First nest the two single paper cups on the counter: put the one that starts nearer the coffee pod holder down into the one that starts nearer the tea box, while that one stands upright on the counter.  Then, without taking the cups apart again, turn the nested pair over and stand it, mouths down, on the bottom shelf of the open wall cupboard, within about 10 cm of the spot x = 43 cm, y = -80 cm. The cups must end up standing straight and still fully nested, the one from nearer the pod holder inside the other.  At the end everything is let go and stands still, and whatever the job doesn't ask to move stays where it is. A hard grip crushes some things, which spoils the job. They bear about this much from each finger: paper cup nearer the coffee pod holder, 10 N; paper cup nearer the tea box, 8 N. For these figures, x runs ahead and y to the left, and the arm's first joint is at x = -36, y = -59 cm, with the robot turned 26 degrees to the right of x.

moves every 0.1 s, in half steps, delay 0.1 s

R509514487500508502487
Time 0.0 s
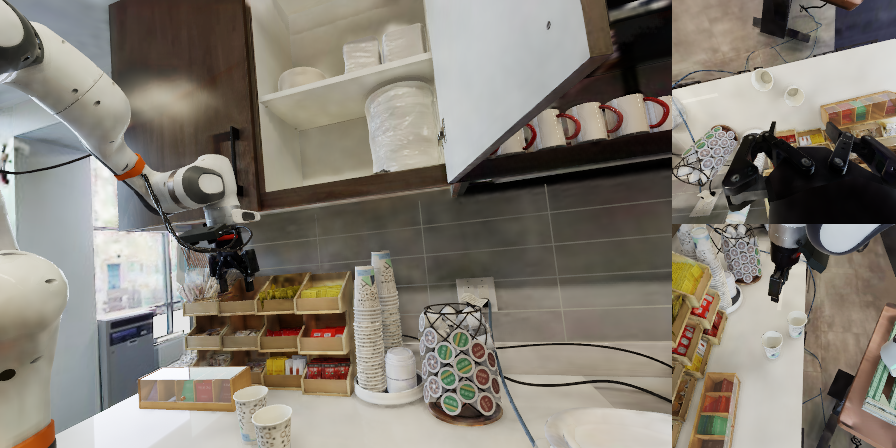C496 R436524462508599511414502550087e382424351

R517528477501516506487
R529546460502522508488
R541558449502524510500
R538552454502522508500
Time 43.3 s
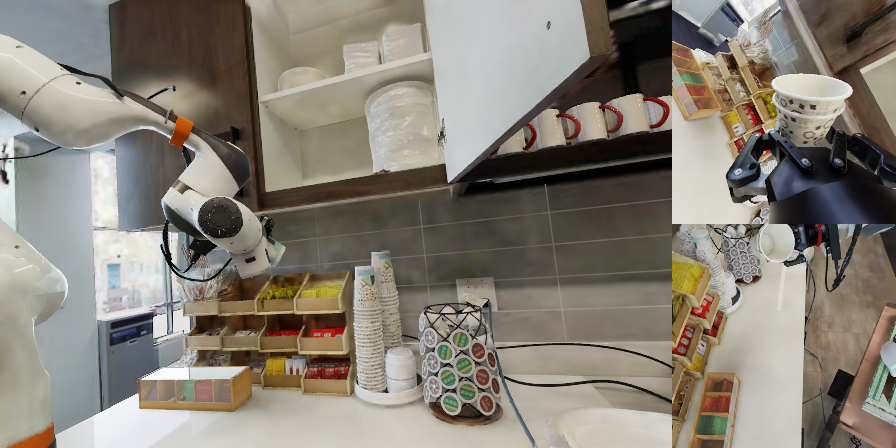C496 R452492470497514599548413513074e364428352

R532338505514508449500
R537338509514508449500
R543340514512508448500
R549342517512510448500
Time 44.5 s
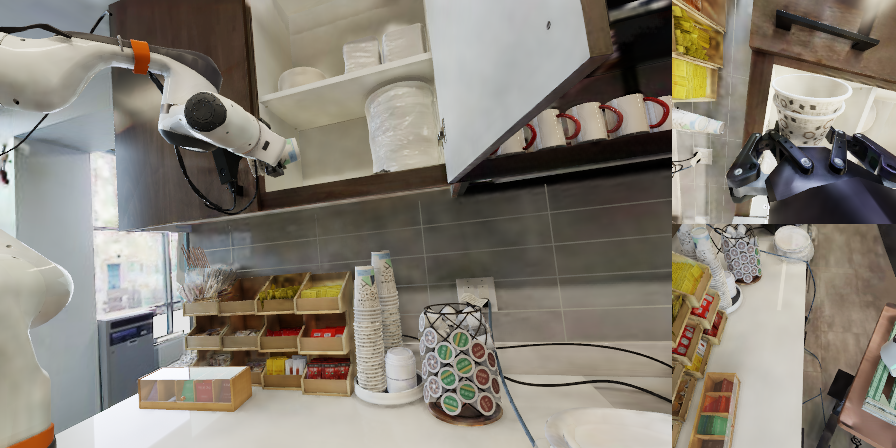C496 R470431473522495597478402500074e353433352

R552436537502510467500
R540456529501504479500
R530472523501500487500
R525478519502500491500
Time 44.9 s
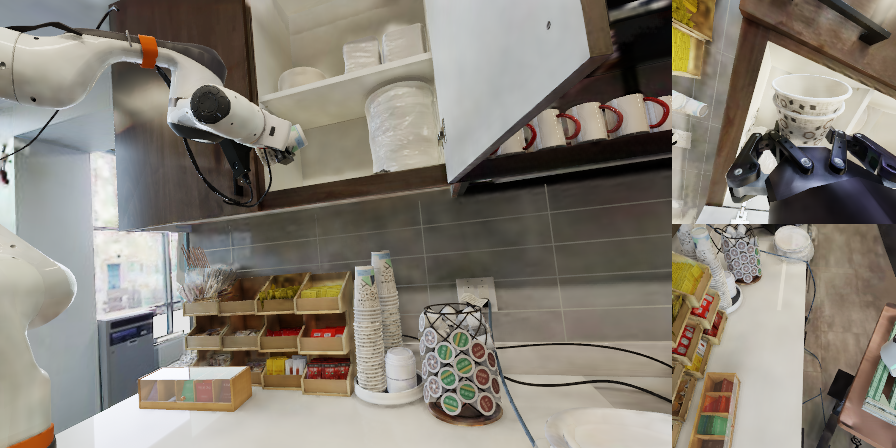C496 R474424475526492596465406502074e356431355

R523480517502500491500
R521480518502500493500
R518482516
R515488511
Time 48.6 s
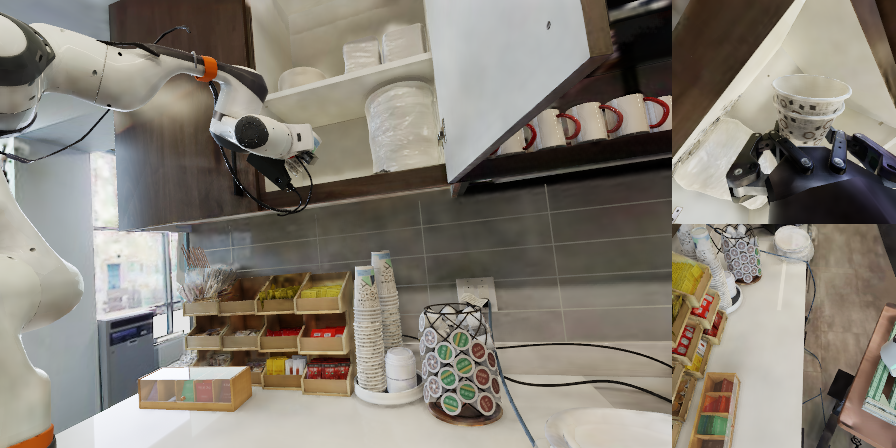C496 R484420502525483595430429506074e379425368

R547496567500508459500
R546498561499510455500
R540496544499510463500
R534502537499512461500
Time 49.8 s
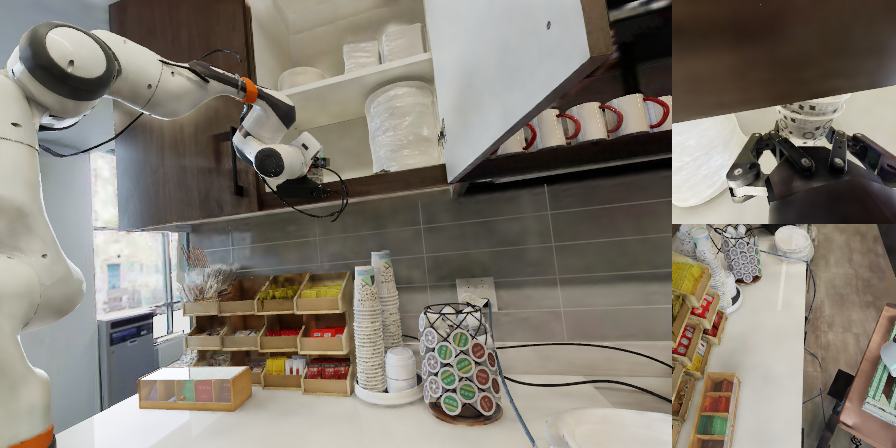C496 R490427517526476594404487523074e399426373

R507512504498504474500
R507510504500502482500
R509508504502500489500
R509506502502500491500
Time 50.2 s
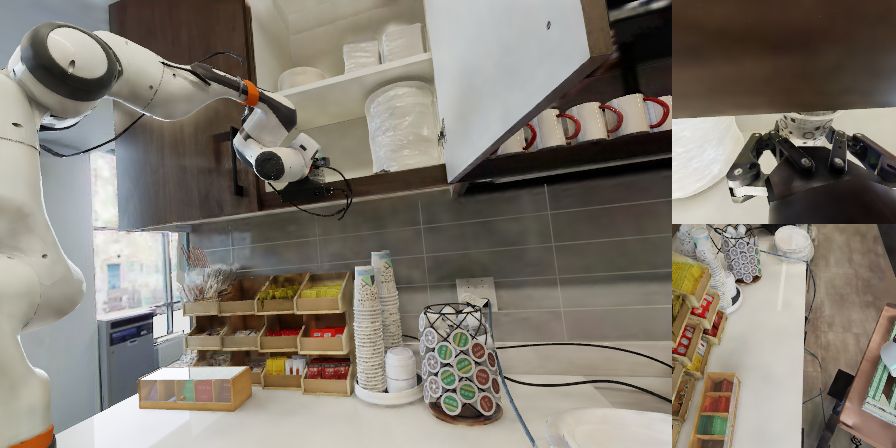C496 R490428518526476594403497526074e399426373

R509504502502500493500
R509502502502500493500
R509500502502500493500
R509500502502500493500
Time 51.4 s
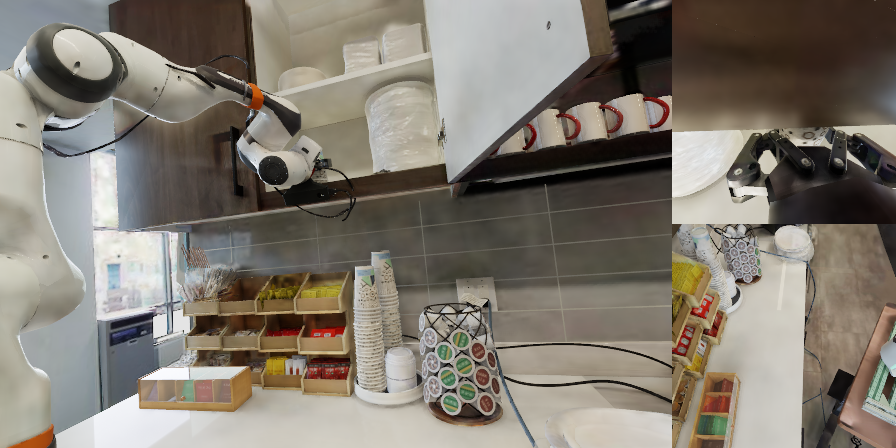C496 R491429518525474593403500526074e401426373

R500496500
R500496500
hold
hold
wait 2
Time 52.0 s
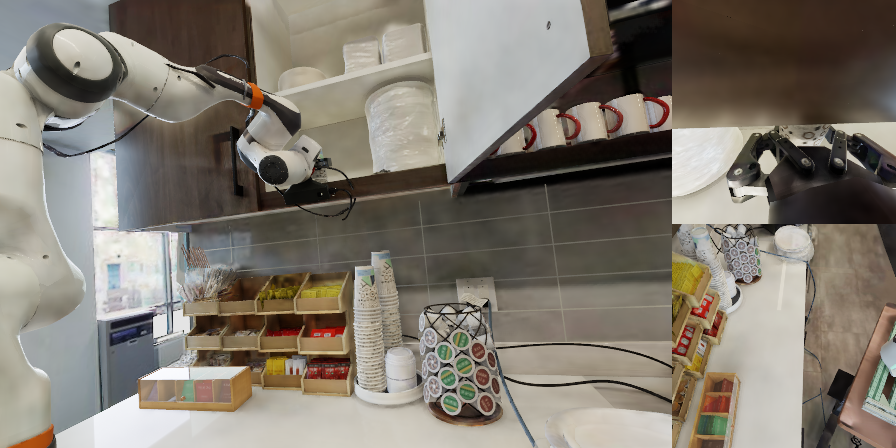C496 R491429518525474593403500526074e401426373

hold
R500500500500500500513
R500500500500500500513
R500500500500500500512
hold
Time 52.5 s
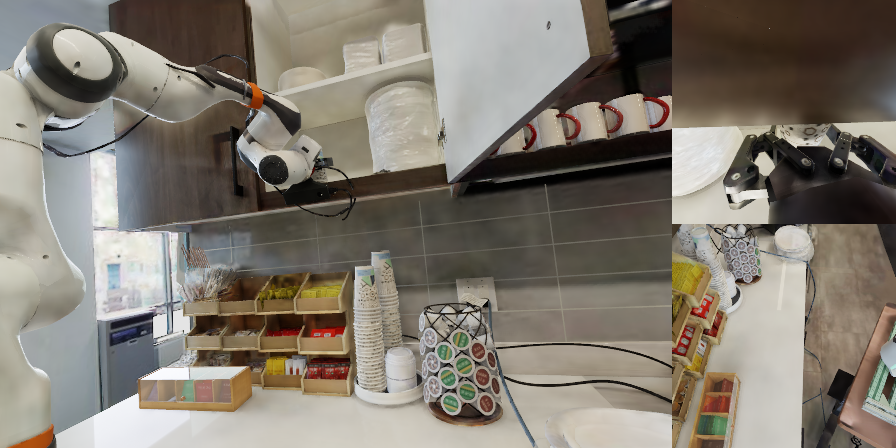C496 R491429518525474593403500526086e401426373

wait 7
R494500485
R490500469
R483498440
R473496416
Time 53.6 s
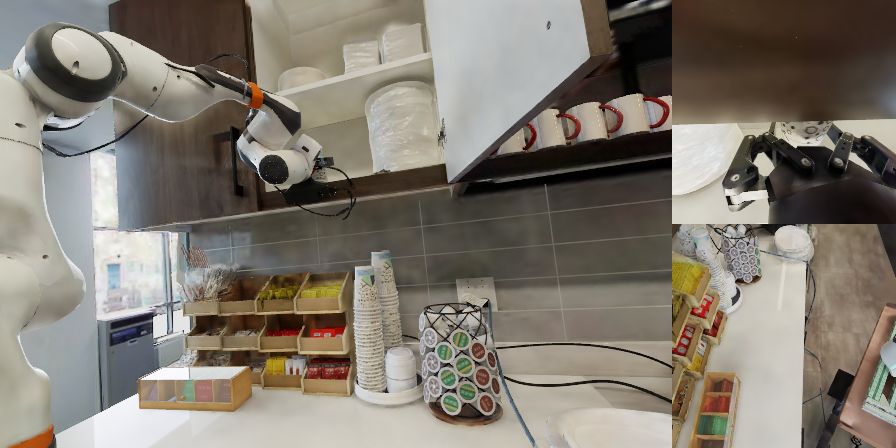C496 R491428517525474593403501526087e401426373

R470498421
R462492413
R457486408
R457486410
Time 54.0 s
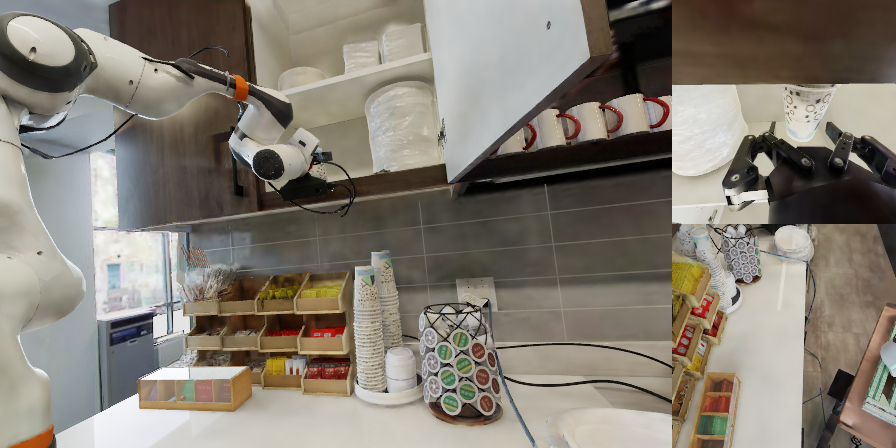C496 R490426507526472593404500527087e390425370

R454474398486498503500
R451464391477498506500
R448450387469498510500
R449446385467500510500
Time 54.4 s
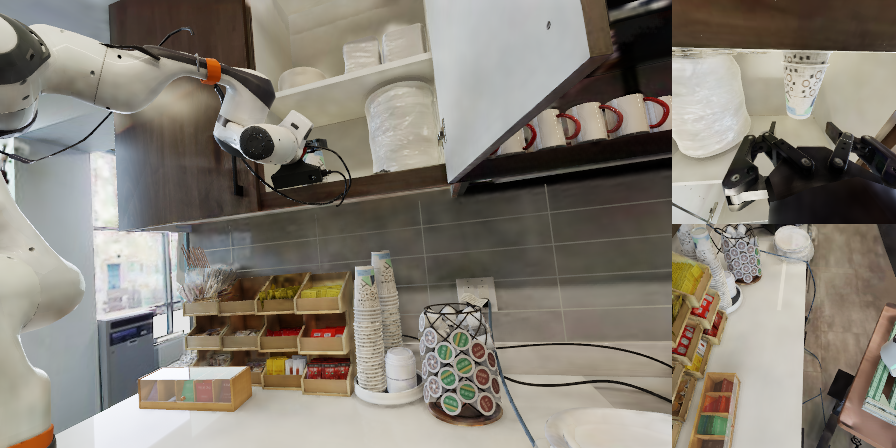C496 R488422496525476594403501526087e378425367

R454454396466502512500
R459466407466502512500
R473488439476502510500
R481504465485502508500
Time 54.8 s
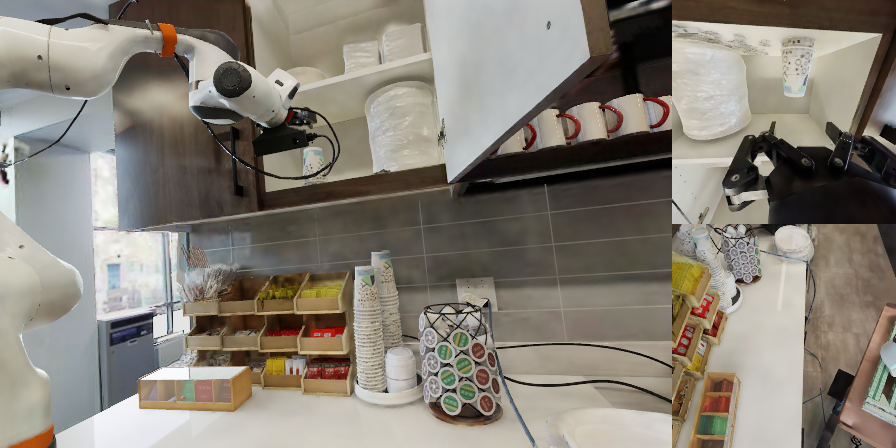C496 R482410480526494596403502526087e364428362

R488520484491500506500
R494526493493498506500
R497522495495498505500
R495516495495498505500
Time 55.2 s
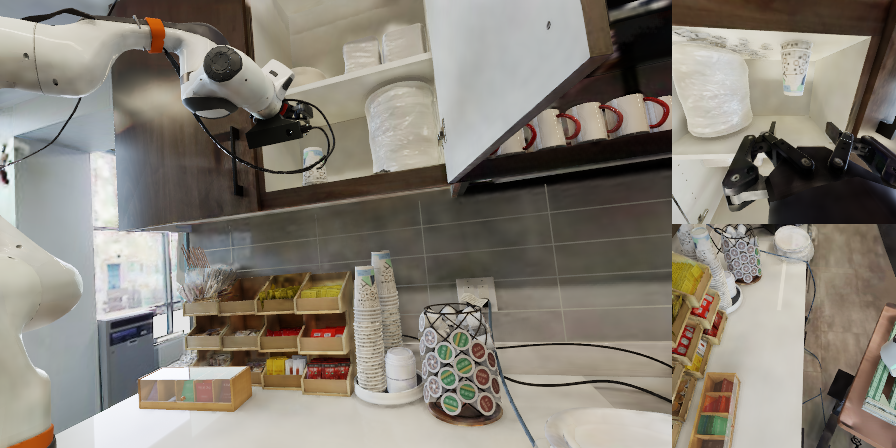C496 R480410478527498596404501527087e362429361

R495510495
R493504496
R495500497
R495500497
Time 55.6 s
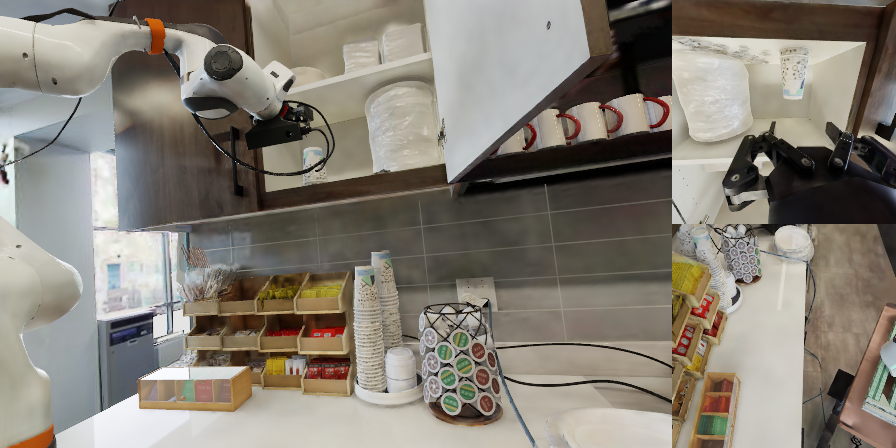C496 R480412477526500597403500526087e361429360

hold
hold
hold
hold
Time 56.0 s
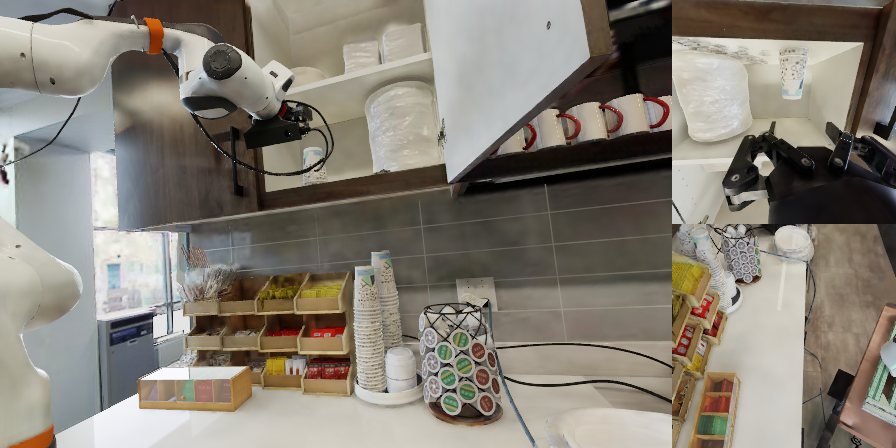C496 R480412477526501597403500526087e361429360

hold
hold
hold
hold
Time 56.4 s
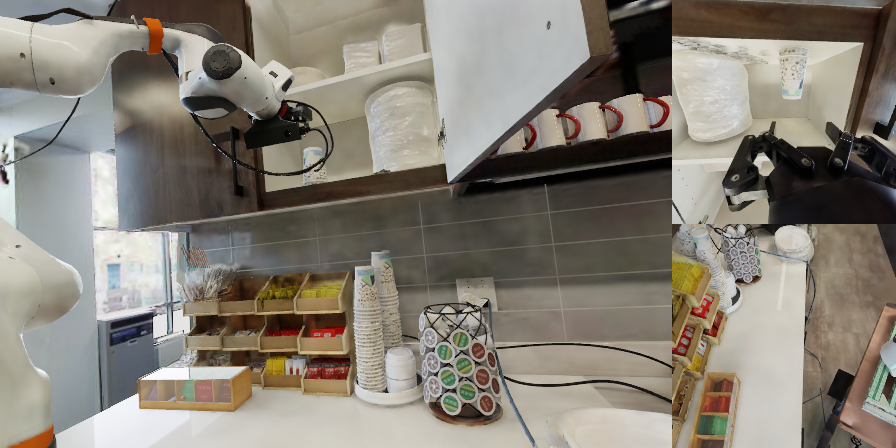C496 R480412477526501597403500526087e361429360

hold
hold
hold
hold
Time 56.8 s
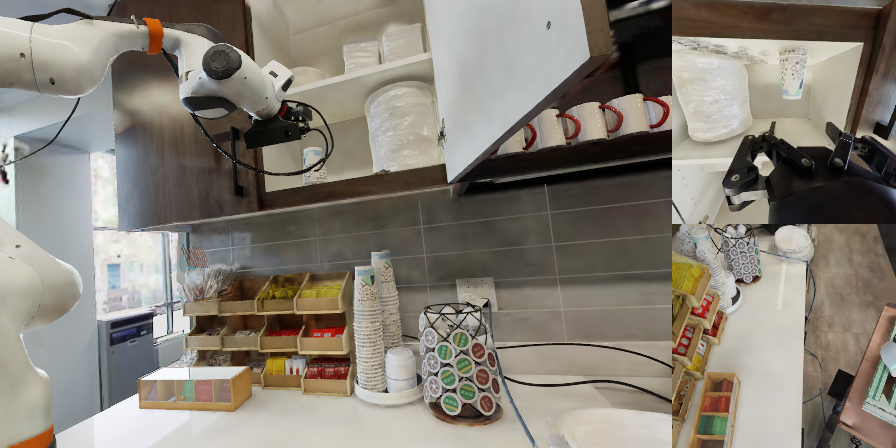C496 R480412477526501597403500526087e361429360

hold
hold
hold
hold
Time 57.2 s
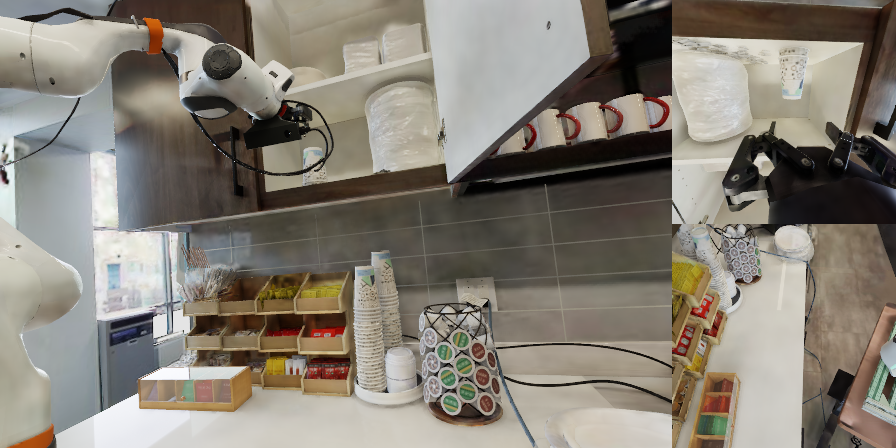C496 R480412477526501597403500526087e361429360

done
